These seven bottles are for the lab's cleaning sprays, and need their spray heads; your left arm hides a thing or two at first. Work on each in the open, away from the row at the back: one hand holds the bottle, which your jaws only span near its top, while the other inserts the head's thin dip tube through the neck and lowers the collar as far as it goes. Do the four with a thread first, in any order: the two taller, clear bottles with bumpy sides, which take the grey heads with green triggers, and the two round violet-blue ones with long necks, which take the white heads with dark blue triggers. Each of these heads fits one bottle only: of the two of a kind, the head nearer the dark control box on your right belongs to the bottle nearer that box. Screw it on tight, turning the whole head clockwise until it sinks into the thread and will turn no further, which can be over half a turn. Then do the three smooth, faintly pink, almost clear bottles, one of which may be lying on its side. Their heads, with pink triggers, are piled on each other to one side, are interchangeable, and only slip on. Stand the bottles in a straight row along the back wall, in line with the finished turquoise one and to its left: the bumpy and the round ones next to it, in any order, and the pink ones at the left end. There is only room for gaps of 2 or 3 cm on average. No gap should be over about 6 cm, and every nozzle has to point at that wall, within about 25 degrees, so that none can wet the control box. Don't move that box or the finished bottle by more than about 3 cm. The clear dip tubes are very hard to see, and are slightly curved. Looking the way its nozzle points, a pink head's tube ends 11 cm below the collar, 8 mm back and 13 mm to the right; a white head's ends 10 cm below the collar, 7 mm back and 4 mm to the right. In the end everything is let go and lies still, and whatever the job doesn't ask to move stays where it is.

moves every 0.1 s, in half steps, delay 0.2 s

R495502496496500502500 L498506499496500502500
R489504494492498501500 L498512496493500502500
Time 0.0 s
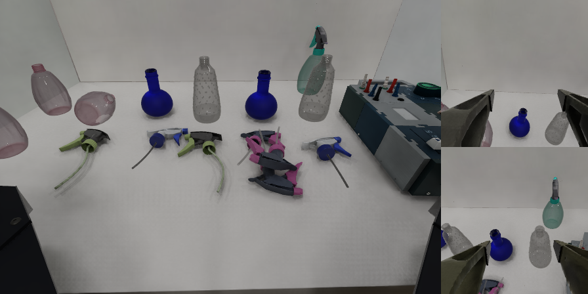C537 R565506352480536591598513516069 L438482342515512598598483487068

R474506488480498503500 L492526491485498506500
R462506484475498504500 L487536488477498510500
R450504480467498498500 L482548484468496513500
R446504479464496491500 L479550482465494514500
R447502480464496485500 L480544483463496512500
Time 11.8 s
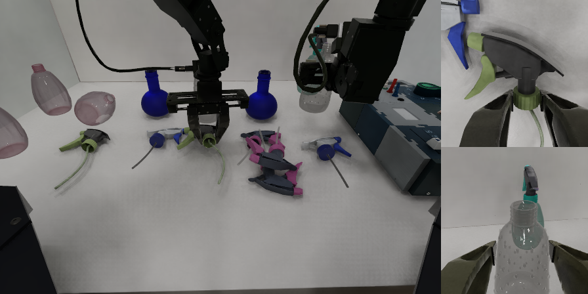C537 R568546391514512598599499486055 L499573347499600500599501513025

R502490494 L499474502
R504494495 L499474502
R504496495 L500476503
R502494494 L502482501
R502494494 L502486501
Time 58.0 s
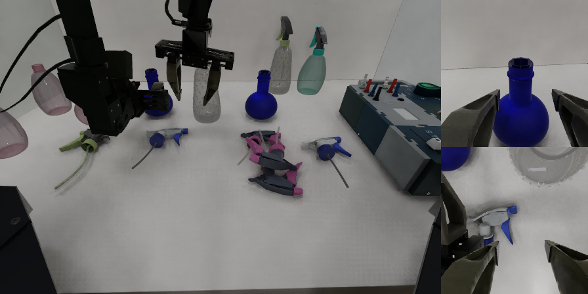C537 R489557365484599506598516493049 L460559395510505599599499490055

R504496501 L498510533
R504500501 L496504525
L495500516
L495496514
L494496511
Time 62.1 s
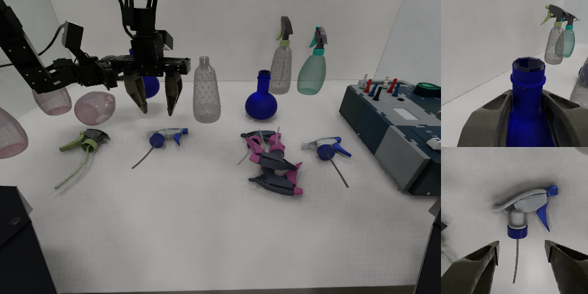C537 R470562359498600492599501489049 L453549401580505560560499420028

R494512495
R494512495
R492510497
R495512496
R495508496
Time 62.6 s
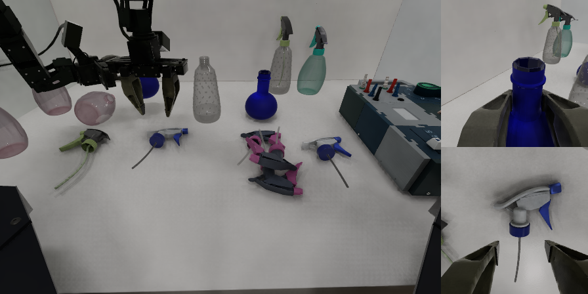C537 R469562359499600492599500489049 L453549401580505560560499420028

R497504498
hold
hold
hold
R501506498
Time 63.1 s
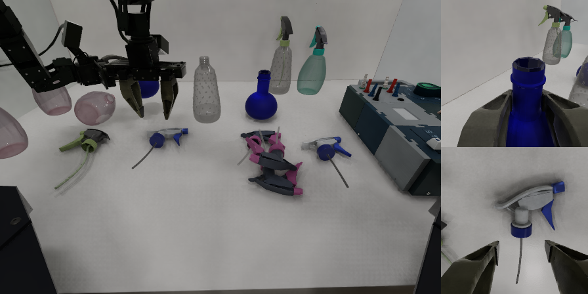C537 R469564359499600492599500489049 L453548401580505560560499420028

R500514497
R503534492
R505552486498502499500
R506562482
R507566480
R508558483
R508548486
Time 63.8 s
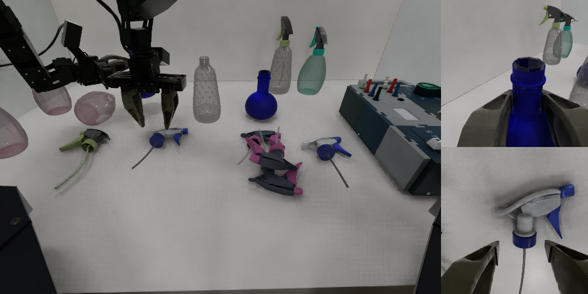C537 R468572358498600492599501488049 L453548402580505560560498420028

R507536488
R507526490
R506518489
R507512490
R506508489
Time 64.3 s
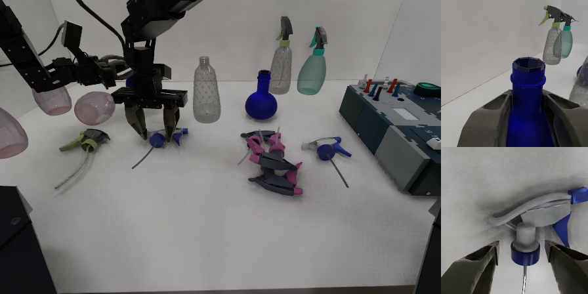C537 R468578357498600492599501488049 L453548402580505560560498420028

R506508492
R507506490497500498460
R505504494498500499460
R504504495498500499465
R504504495498500499469
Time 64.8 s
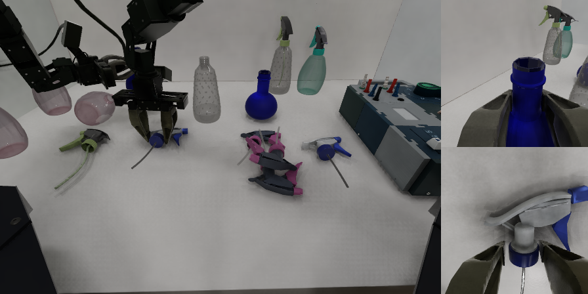C537 R468578356498600492599501488032 L453548402580505560560498420028

R502504497498500499469
R502504497500500500469
R503498500
R503490500
R503474500
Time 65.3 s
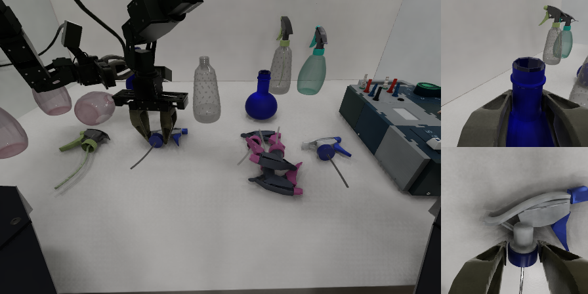C537 R468578356498600492599501488032 L453548402580505560560498420028

R501460498
R498446503
R491434506
R490436510
R489444512504500505490
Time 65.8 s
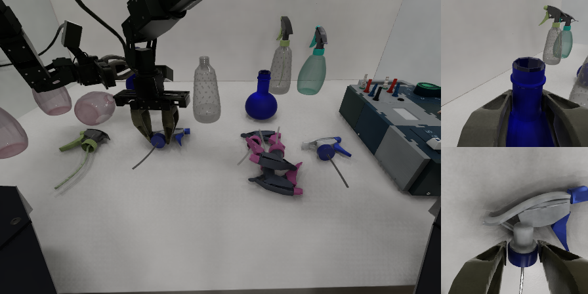C537 R470576354501599489599498488032 L453548402580505560560498420028

R490458513504500505490
R489464512504500505490
R485464514505500506490
R486466515505500506490
R485464516507500508490
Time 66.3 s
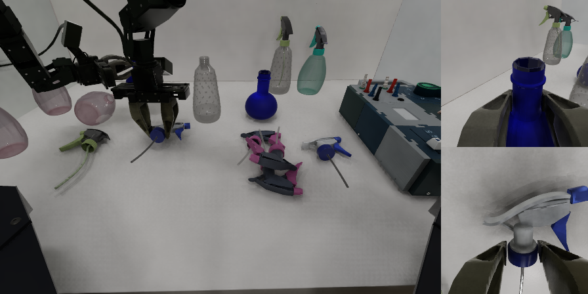C537 R471573354502599489599497488032 L453548402580505560560498420028

R485464516507500508490
R486472512505500506490
R493482510
R496492505
R498496503
hold
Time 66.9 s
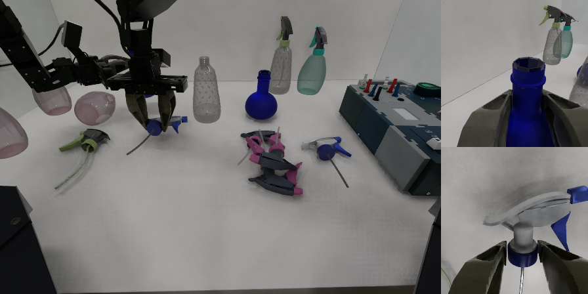C537 R469569355499600491599500488032 L453548402580505560560498420028

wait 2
R500488500
R501480498
R508462496505494504490
R516454489508490506490
R528452476514482511490 L508500489
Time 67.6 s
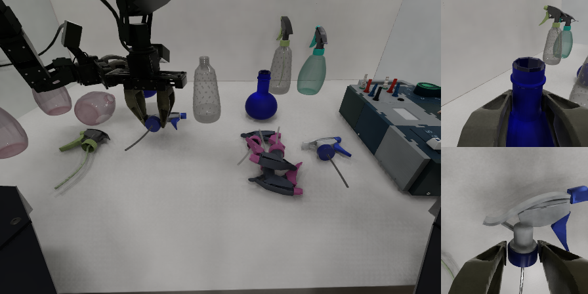C537 R469565356497600492599502489032 L453548402580505560560498420028

R536456465519476514490 L517502480
R538464463521474516490 L537502460
R536474465519476514490 L556504445
R532488471514480511490 L557498448501504498490
R529494474513482510490 L557498448
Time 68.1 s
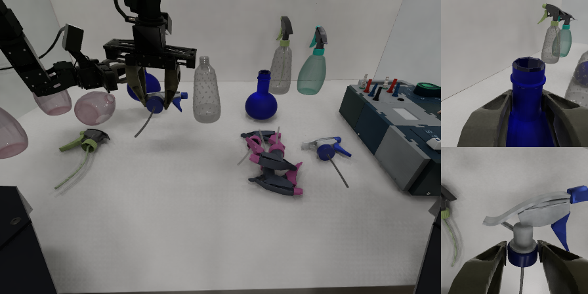C537 R474552352484599507599515505032 L457550396579505560561498420028

R532498474514482508490 L555498444
R532496474514484508490 L559498437502504501490
R524504478511488506490 L549498452
R524504478511486506490 L550500450
R528504476512484507490 L548500446
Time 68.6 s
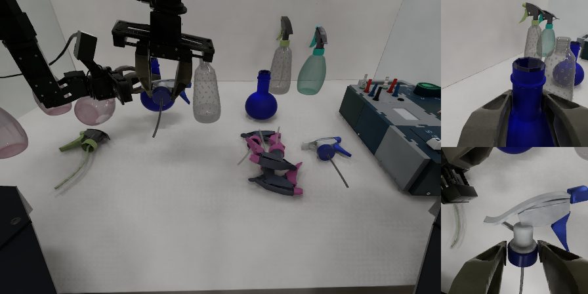C537 R478546348472595517595524520032 L469551384581505559559498419028

R529500474514482508490 L561502436
R524506481509488504490 L550502447
R524508478509488504490 L552502451500504500490
R530508477512486507490 L554504451
R529502474516482509490 L566508442
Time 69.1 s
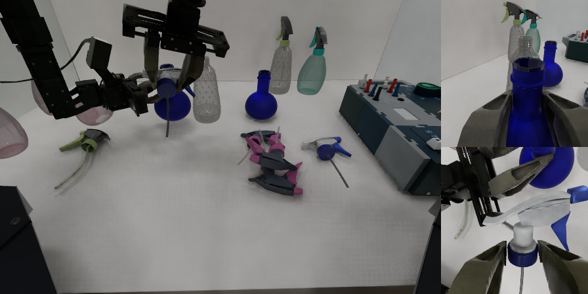C537 R482542345463590524591529531032 L479552375581504558558499419028

R524510478509488504490 L552508451
R526512479509488504490 L553512460497504500490
R531510476514486505490 L558516466
R529506474516484509490 L572518461
R533500470520480513490 L572526464
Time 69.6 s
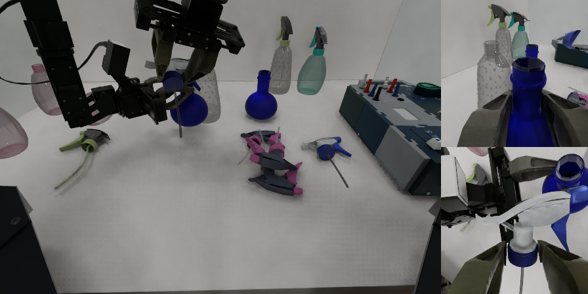C537 R486536342450581531583533545032 L493552367582503557557499418028

R538498466522480514490 L563534472
R540492467525480516490 L540538487499502502490
R542494467527482518490 L522540491
R542494467527482518490 L506532495
R540494463528480516490 L503526492
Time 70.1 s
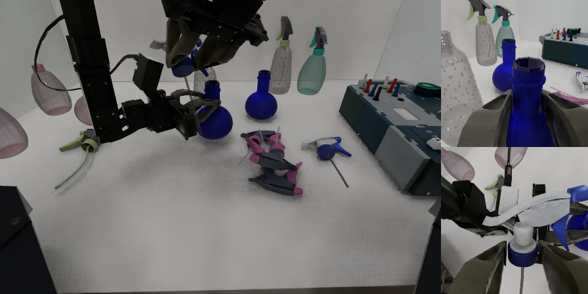C537 R492527336433563540569533564032 L503559363583504556556498417028

R541496468529480514490 L502516494
R544500478529486514490 L505510494
R547506500532492514490 L503506492
R548510519530498513490 L503504492
R552516544532506511490 L503506492
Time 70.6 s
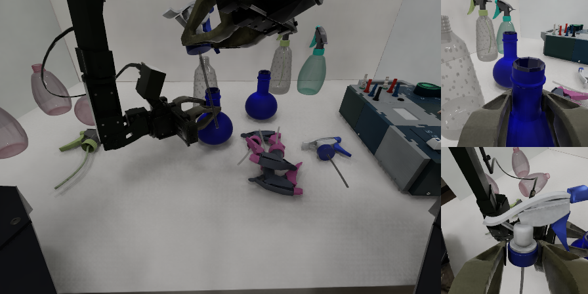C537 R498519331419540543555525579032 L503561363582504556557498418028

R554520558532510511490 L503506492
R552528561527514508490 L502504494
R546530555522512504490 L502504494
R538534543516510502490
R526538525507508498490
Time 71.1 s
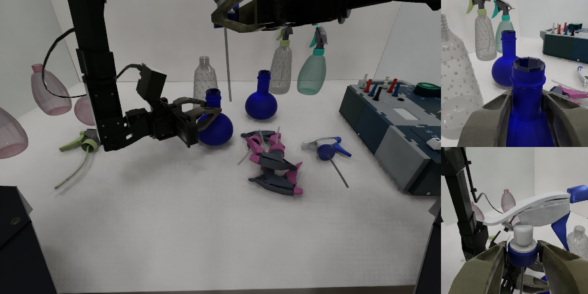C537 R506514343419515556558509581032 L503561363583504556556499417028

R523540520502506497490
R521542518501506496490
R526540522502508497490
R524540518500506497490
R519542514498506496490
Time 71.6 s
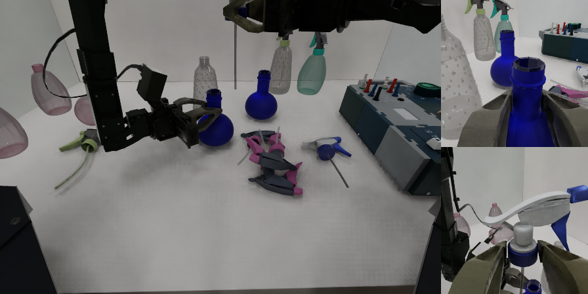C537 R510512350421504561561501579032 L503561363583505556556499417028

R519542512496506495490
R516542512496506495490
R518538513497506498490
R519538514497506498490
R514538511494504495490
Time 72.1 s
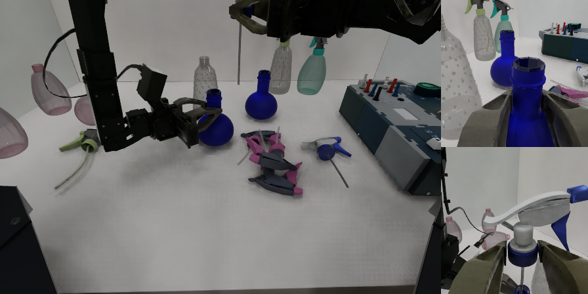C537 R512512352422499563563498578032 L503561363583504556556499417028

R511538506492504494490
R508536503492502494490
R508536503492502494490
R508538503490502493490
R508538503490504493490
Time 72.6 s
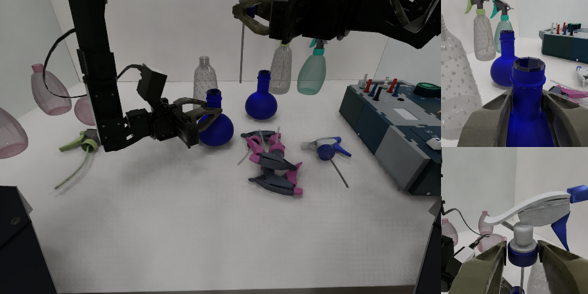C537 R513513353422499563563497578032 L503561363583504556556499417028

R506528502494502495490
R504520498
R504512498
R502508497
R502506497
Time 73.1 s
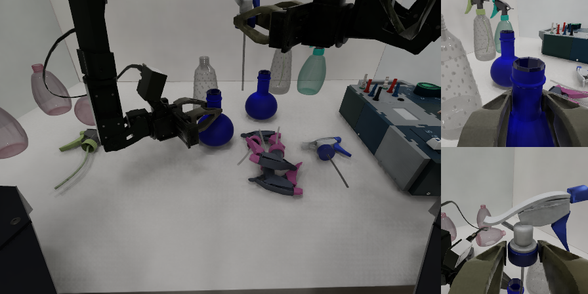C537 R514516353423502564564498577032 L503561363583504556556499417028

hold
hold
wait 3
R494500505499500502490
R486498512
R467496528500500507490
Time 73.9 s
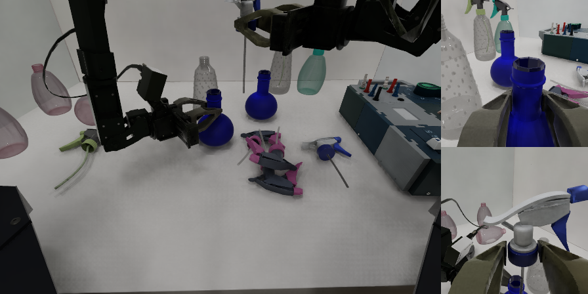C537 R514518353423503564564499577032 L503561363583504556556499417028

R454490538501500508490
R457488530501498508490
R461486528501498508490
R465490526500498507490
R465488524500498507490
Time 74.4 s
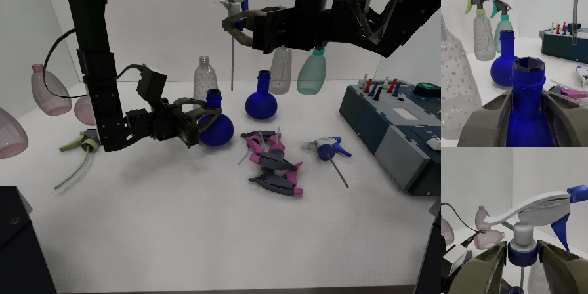C537 R508518359423501564564501577032 L503561363583504556556499417028

R470488520500498507490
R474488515501498506490
R478490513
R478490513
R478488513501500506490
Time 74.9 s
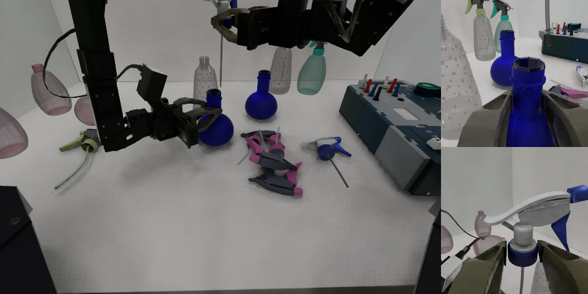C537 R504517363423500564564503577032 L503561363583504556556499417028

R476488512500498507490
R480488507
R485486506
R488486503
R489488502
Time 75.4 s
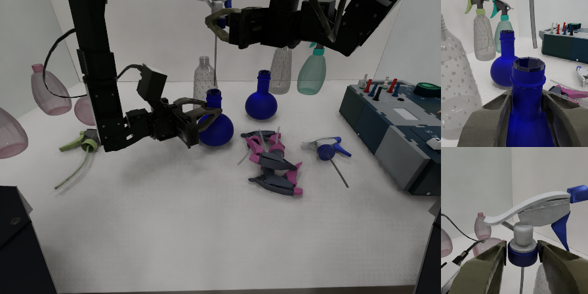C537 R502518364424499564564504576032 L503561363583504556556499417028

R489488502
R490486503
R492490501
R494494501
R497496500
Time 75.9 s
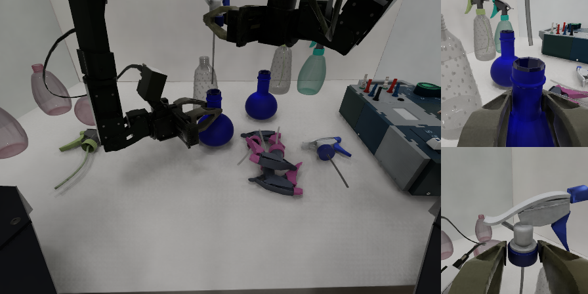C537 R501517365423498564564505577032 L503561363583504556556499417028

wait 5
R500502500502500497490
R500504497
R501512498504502495490
R500518497505502494490
R500530497503500492490
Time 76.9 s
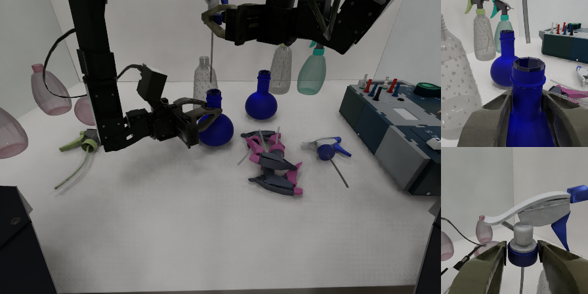C537 R501516365423497564564504577032 L503561363583505556556499417028

R501532498502500494490
R502538497
R505546496
R504554495
R504556495
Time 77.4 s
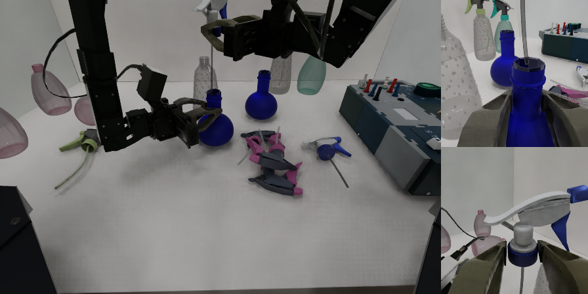C537 R500523364423498564564501577032 L503561363583505556556499417028

R502552497
R502546497
R504538498
R502526497
R502522497
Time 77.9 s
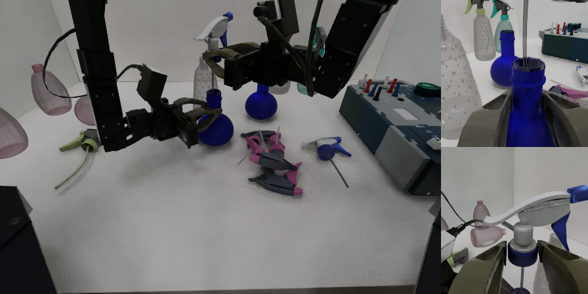C537 R500533364423499564564501577032 L503561363583505556556499417028

R502520497
R502520497
R502520497
R501516496
R501516496
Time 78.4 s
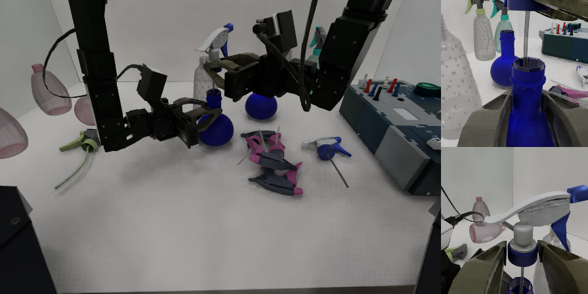C537 R500537363423499564564501577032 L503561363583505556556499417028

R501516496
R502510497
R502506497
R502504497
R501506496
